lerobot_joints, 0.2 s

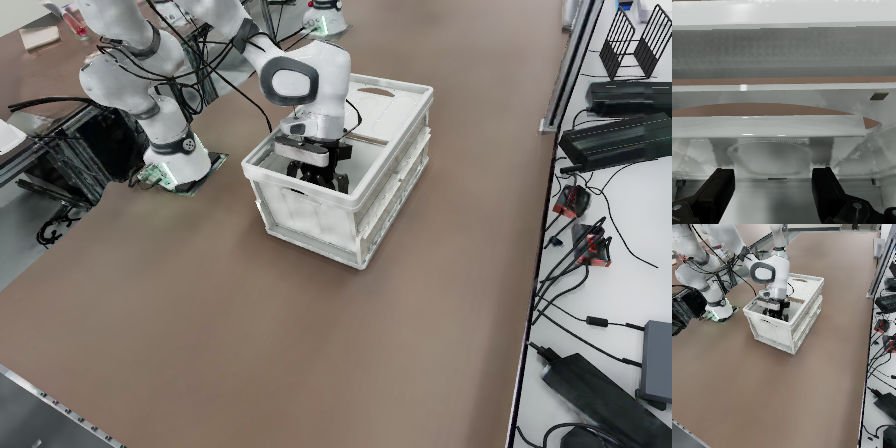R joints -16 14 15 -130 -46 132 129, 510 -111 97, -4 -48 -87, -100 8 0, 63. Camera 880 -605 744, -35 56 -75, 90 41 -12
{"j1.pos": -16.1, "j2.pos": 13.7, "j3.pos": 14.7, "j4.pos": -130.2, "j5.pos": -46.0, "j6.pos": 131.6, "j7.pos": 128.7, "grip.pos": 99}

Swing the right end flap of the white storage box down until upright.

{"j1.pos": -16.5, "j2.pos": 13.0, "j3.pos": 14.5, "j4.pos": -130.2, "j5.pos": -45.2, "j6.pos": 131.9, "j7.pos": 127.4, "grip.pos": 100}
